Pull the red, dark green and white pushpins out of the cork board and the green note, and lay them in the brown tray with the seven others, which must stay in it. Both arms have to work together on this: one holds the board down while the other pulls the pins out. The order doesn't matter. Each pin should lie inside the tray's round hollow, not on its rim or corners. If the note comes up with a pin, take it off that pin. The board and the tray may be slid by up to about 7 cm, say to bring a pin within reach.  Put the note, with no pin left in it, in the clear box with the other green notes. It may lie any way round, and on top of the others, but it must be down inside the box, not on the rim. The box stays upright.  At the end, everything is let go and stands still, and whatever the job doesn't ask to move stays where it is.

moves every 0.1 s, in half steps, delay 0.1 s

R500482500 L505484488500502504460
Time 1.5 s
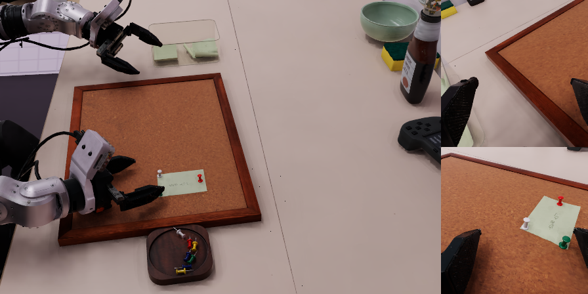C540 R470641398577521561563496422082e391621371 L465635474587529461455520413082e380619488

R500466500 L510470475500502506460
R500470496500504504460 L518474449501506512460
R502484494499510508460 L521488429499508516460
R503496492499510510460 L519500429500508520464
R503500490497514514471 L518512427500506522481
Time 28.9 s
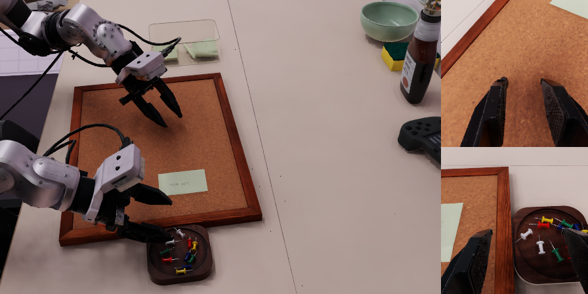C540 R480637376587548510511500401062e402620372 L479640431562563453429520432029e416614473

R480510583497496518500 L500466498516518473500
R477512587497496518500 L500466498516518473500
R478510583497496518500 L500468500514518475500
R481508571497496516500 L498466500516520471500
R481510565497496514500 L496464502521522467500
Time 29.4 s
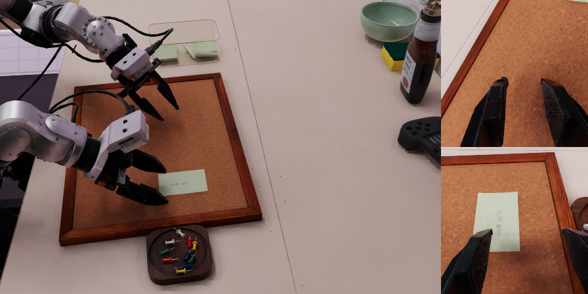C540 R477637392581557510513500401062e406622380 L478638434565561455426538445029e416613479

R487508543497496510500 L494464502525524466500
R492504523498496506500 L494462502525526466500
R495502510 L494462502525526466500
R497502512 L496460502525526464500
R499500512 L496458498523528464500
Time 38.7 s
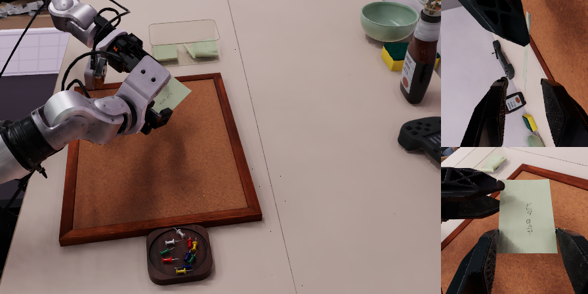C540 R472628429535538586578538451050e421611372 L479624441576540449480589540029e414596498

L508506497502498502471
L502502498502500500485
hold
hold
hold
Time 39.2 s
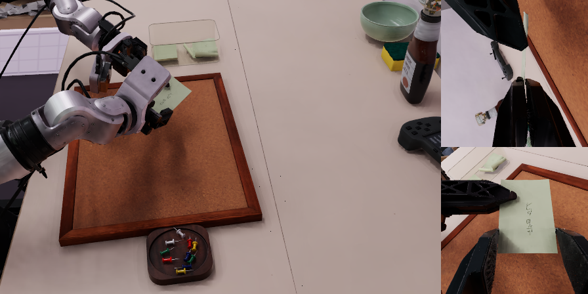C540 R472628429535538585578538451050e421611372 L480625440576541449479589541001e415597497

R498500500500500500517
R498500498500500500517
R493488485500500500511
R486478471
R481472460
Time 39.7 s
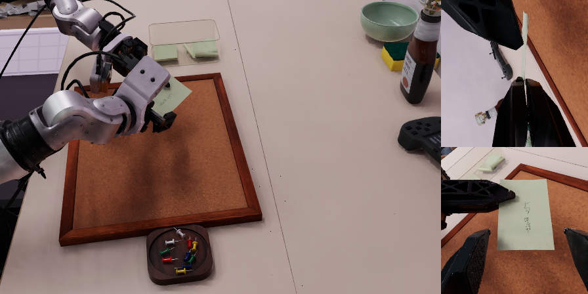C540 R472626426536539585578537450066e419610370 L480625440576541450479589541001e415597497

R479470458
R480476444 L498496520498494506499
R481484432 L497492540497486512499
R488490449 L495490534497488510499
R493490465 L495488544495484514499
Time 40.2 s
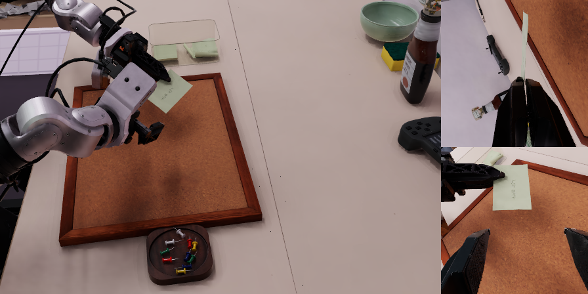C540 R468623413535540585578538450066e415607363 L480624445577543454475588540001e414595499

R496492468 L495486562497476518499
R496498468 L495488560497478518499
R499498482 L494486558494478520499
R501500492 L493488568494476522499
R502500494 L493488562495478518499
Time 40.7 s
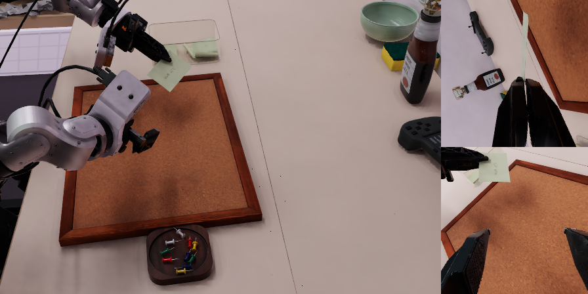C540 R467622409535538586578538451066e413605360 L479621459578553467458584534001e410590504

R502500494 L493488562495478518499
R502500494 L493488568494474520499
R502500494 L493492560495478518499
L493494562494476520499
L495496572496474522499
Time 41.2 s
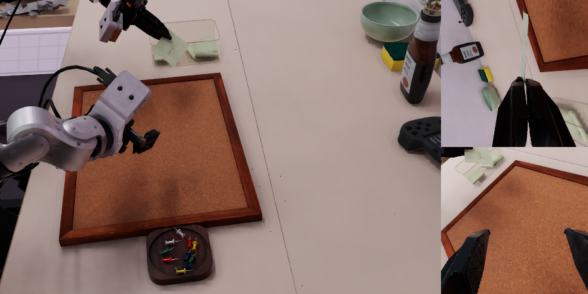C540 R468621409535538586578538451066e413605360 L477619472576562478443579524001e405584507

L495496566497476518499
L497498566497476518499
L494500574496474520499
L495502568497476518499
L497502568495476516499
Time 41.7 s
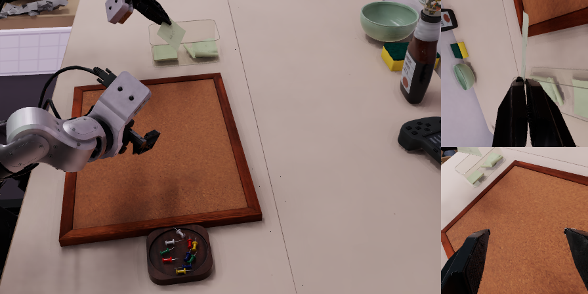C540 R468621408535538586578538451066e413605360 L476619488569572492429570511001e403580508

L497506572495474518499
L497506568497476516499
L497504560497478514499
L496504556499480512499
L496504554499482510499
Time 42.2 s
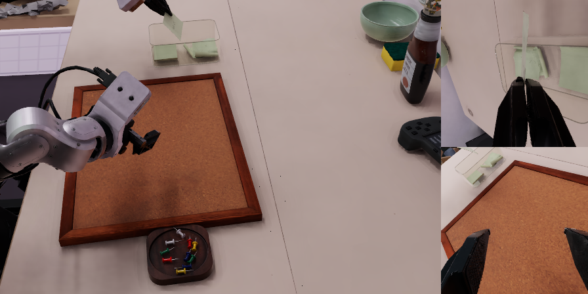C540 R468621408535538585578538451066e413605360 L474621500561579500421561499001e402579509

L497502544497486508499
L497502538497488508499
L498500532498488506499
L498500526498490506499
L498502522498492504499
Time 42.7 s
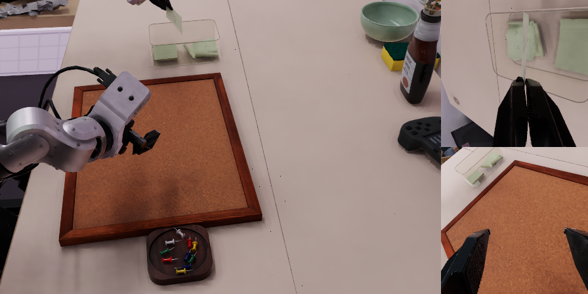C540 R468621408535538585578538451066e413605360 L474622507556582505418557492001e402579509

L498502522498492504499
L498502522498492506499
L499502518498492504499
L497502512
L497500508
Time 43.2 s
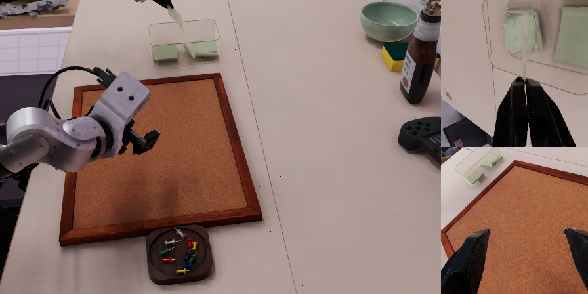C540 R468621408535538585578538451066e413605360 L474622510554584506417554489001e403579508

L498500506
L498500506
L498500506
L498500506
L498500504
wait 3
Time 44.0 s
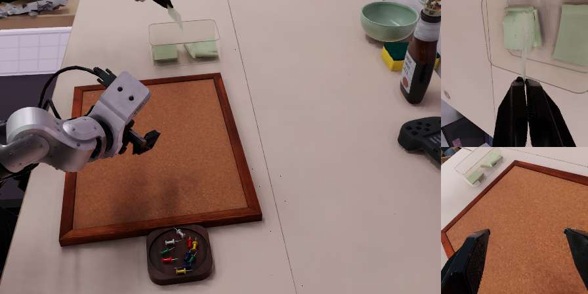C540 R468621408535538585578538451066e413605360 L473622511554584506417554488001e403579508

hold
L498518494
L495534488
L495550488
L499558488
L500554494
L502546500
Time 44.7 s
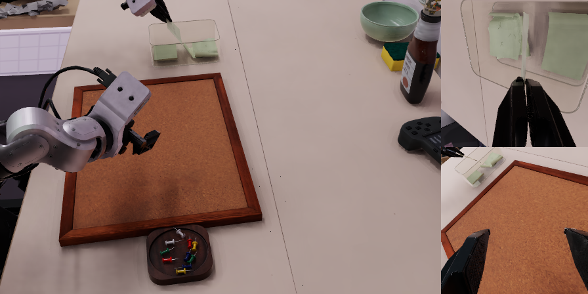C540 R468621408535538585578538451066e413605360 L472632509554584506417554486001e403583508

L500538500
L500534498
L500520498
L500510498
L500504498502502502523
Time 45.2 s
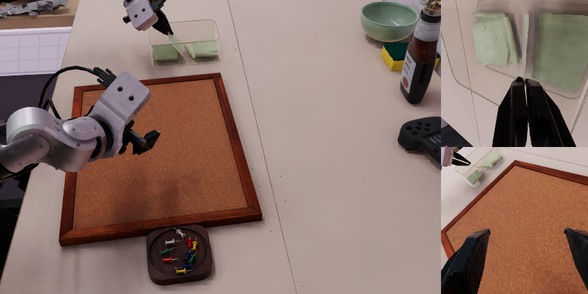C540 R468621408535538585578538451066e413605360 L472637509554584506417554486001e404586507

L500506496502502502523
L500504498502502500515
hold
hold
hold
